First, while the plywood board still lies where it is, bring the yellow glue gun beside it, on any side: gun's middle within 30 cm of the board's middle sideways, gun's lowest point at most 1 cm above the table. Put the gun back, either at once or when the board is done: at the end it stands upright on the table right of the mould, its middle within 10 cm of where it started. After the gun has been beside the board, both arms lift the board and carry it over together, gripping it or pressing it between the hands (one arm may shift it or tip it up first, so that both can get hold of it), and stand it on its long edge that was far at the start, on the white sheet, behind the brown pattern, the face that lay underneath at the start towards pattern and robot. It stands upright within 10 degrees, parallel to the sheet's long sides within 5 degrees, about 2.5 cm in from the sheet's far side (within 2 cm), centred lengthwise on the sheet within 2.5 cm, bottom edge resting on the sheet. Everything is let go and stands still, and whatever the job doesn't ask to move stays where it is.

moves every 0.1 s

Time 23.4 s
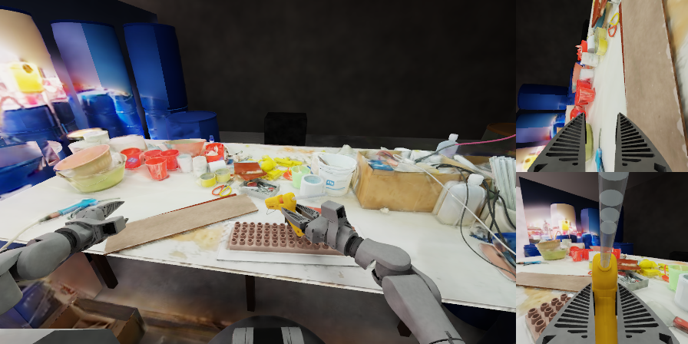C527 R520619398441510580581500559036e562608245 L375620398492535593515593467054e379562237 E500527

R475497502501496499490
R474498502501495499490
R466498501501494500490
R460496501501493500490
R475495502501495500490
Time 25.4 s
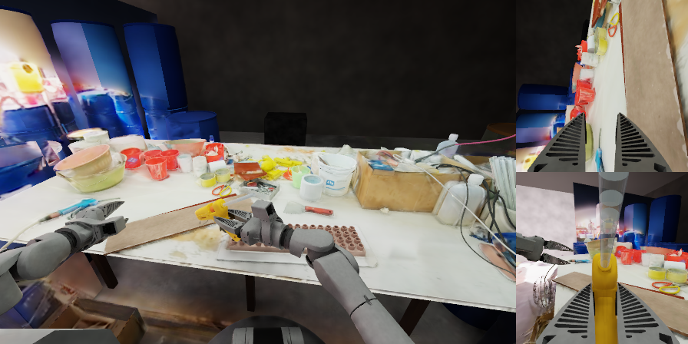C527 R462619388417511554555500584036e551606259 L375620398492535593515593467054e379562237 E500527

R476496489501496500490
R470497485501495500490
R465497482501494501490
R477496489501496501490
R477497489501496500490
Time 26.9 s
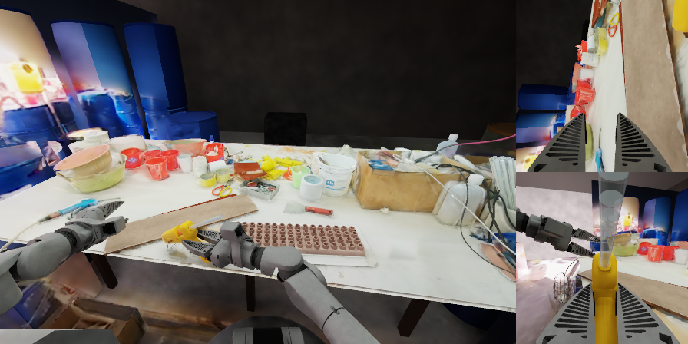C527 R438631374410511543543500590036e544604260 L375620398492535593515593467054e379562237 E500527

R497503500
R497502500
R497502500
R496502500
R496502500
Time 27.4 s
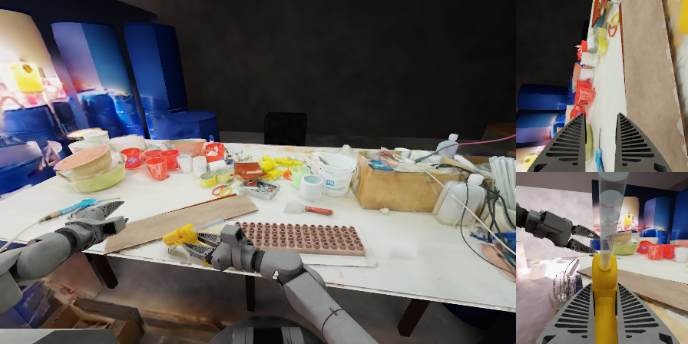C527 R438634374410510543543500590036e544604261 L375620398492535593515593467054e379562237 E500527

R496500500
R497500500
R497499500
R497499499
R497499499
R497500499
R497500499
R497499499
R497499499
R497500499
R497500499
R497499499
R497499499
R497500499
R497500499
R497499499
R497499499
R497499499
R497500499
R497500499
R497499499
R497499499
R497500499
R497500499
R497499499
R497487499
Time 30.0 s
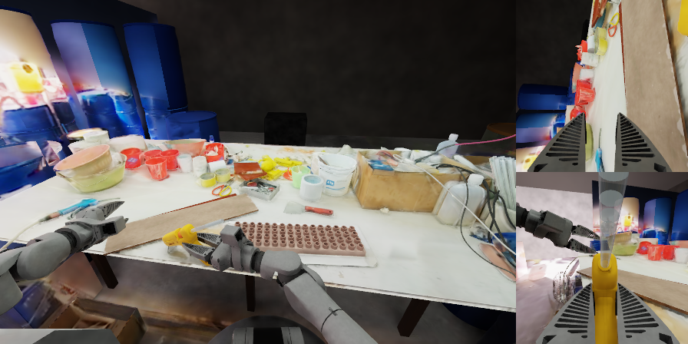C527 R438633374410510543543500590036e544604261 L375620398492535593515593467054e379562237 E500527

R497474499
R503467501
R508468503
R507479502
R514489506500502500490
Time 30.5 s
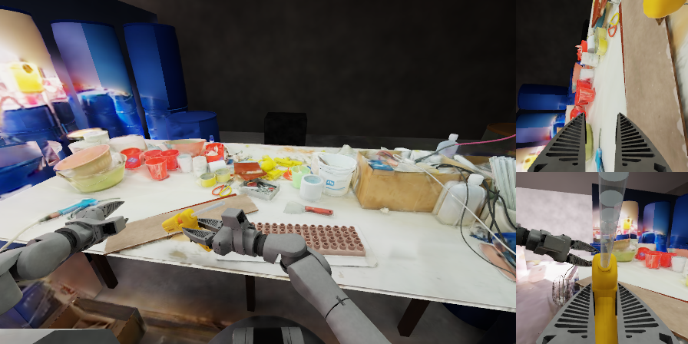C527 R441619377410510543543499590036e546604260 L375620398492535593515593467054e379562237 E500527

R525495512499505500490
R525495513500505500490
R525498513500504500490
R528500515500504500490
R531501517500505500490
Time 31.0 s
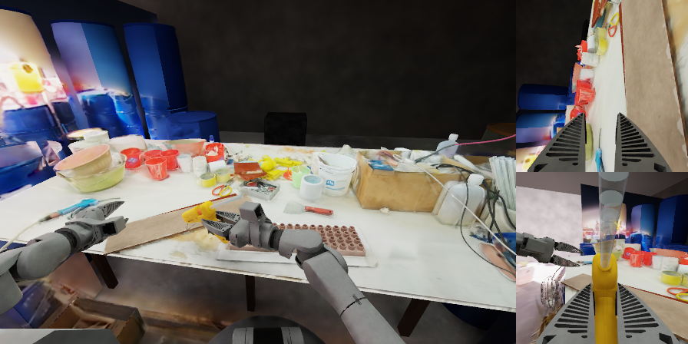C527 R455618385415510551551499586036e550605259 L375620398492535593515593467054e379562237 E500527

R518501509
R519500509500503500490
R526499514500504500490
R531501517500505500490
R519501510
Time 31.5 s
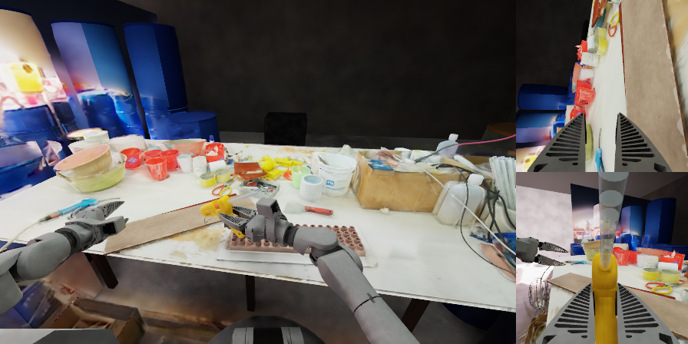C527 R468618392419510557557499582036e553606260 L375620398492535593515593467054e379562237 E500527

R520501509500503500490
R527500511500505500490
R533500513500506500490
R519501507499503500490
R520502503499503500490
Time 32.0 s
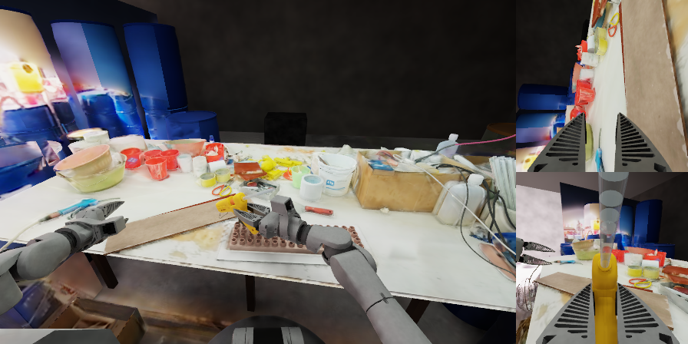C527 R480618397423510563563500577036e556606259 L375620398492535593515593467054e379562237 E500527

R529500502500505500490
R536501502500506500490
R520502500500504500490
R521502499500504500490
R529501499500505500490
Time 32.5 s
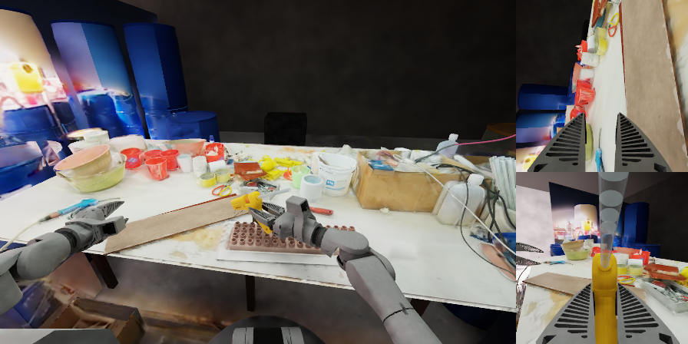C527 R494618398429510570570500571036e559607254 L375620398492535593515593467054e379562237 E500527

R537502499500507500490
R521502498499504500490
R521502498499504500490
R530501499500505500490
R536502499500507500490
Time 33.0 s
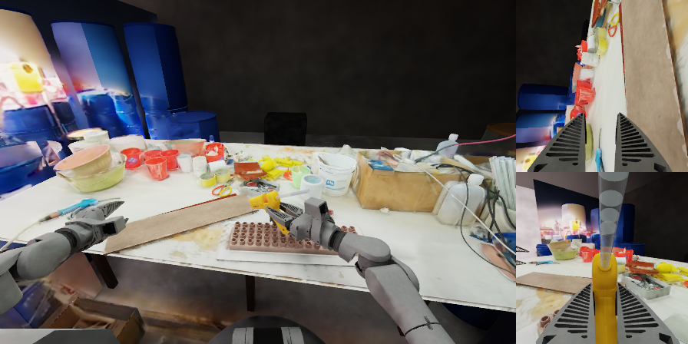C527 R510618399437510577577500564036e562607249 L375620398492535593515593467054e379562237 E500527

R521501498500504500490
R521500498500504500490
R530500499500505500490
R536501499500506500490
R521502498500504500490
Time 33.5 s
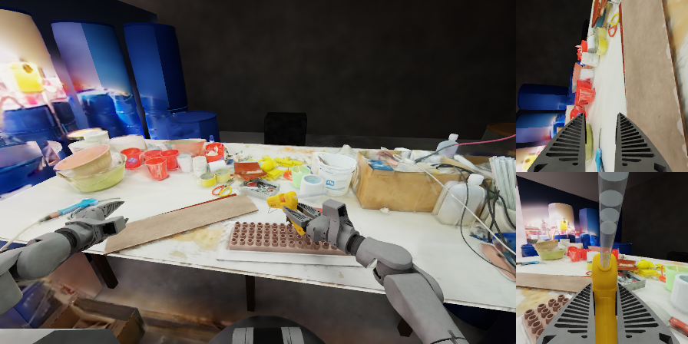C527 R524618399443510582582500557036e564607245 L375620398492535593515593467054e379562237 E500527

R521501497500504500490
R529499497500505500490
R536499497500507500490
R521501497500504500490
R521502495500504500490
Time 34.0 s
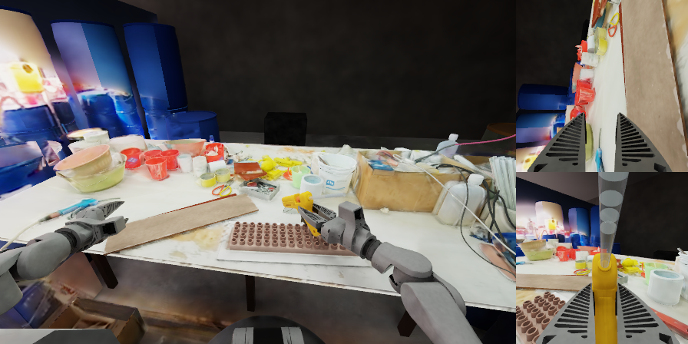C527 R538618398451511587587500549036e565607240 L375620398492535593515593467054e379562237 E500527

R529500494500506500490
R535500493500507500490
R520501495500504501490
R521501494500504501490
R529499493501505500490
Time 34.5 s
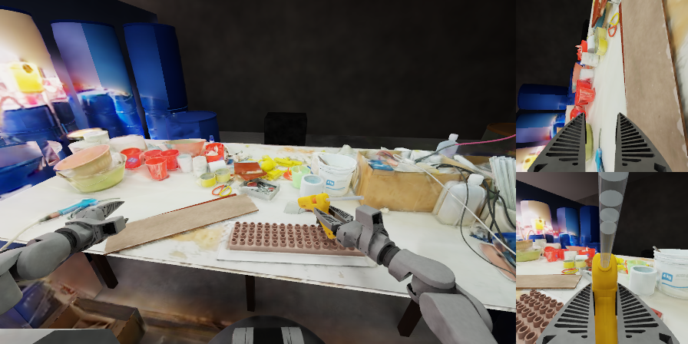C527 R553618395460510591591500540036e566607235 L375620398492535593515593467054e379562237 E500527

R535500492501507500490
R520500495500504500490
R520500495500504501490
R529499493500506501490
R535500492500507500490
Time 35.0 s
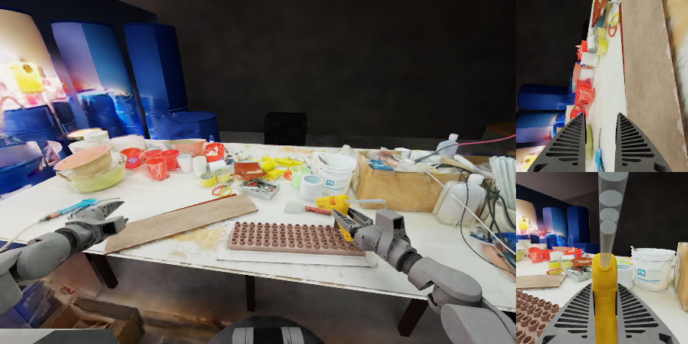C527 R568618392469510595595500531036e567606231 L375620398492535593515593467054e379562237 E500527

R521500494500504500490
R521500495500504500490
R529499494501505500490
R535500493500507500490
R521501495500504501490
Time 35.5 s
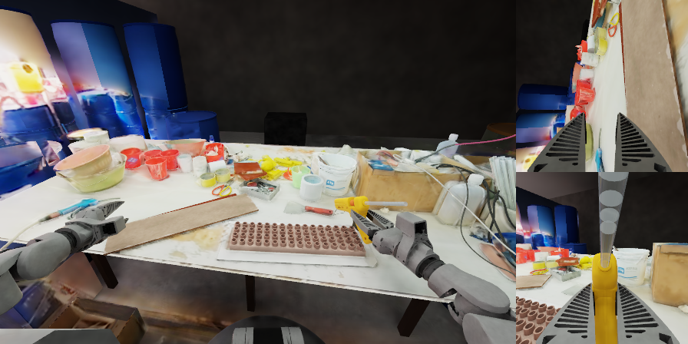C527 R582618390478510597598500522036e568606229 L375620398492535593515593467054e379562237 E500527

R521501496500504501490
R530501495500506500490
R536501495500507500490
R522502497500504500490
R522501498500504500490
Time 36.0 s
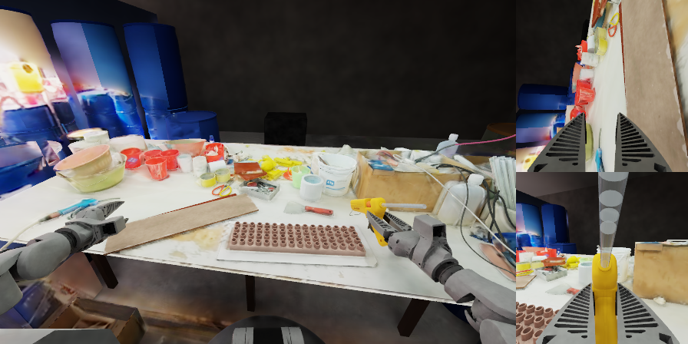C527 R596618388487511599599500513036e568606228 L375620398492535593515593467054e379562237 E500527

R530500498500506500490
R537500498500507500490
R522501499500504501490
R522500500501504501490
R530499500501506500490
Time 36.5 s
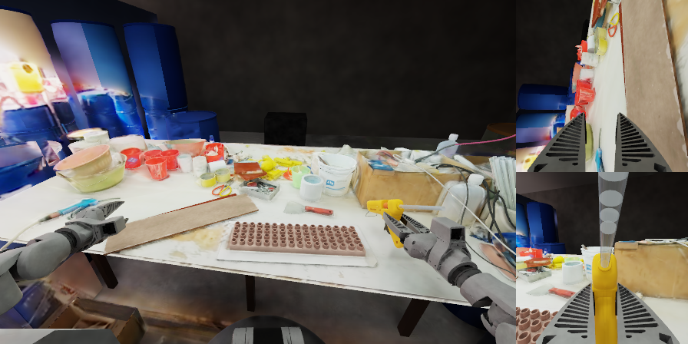C527 R610619387496511599600500504036e569606229 L375620398492535593515593467054e379562237 E500527

R537498500501507500490
R522497501501504500490
R520505502501504500490
R526511501501505500490
R521508501500504500490
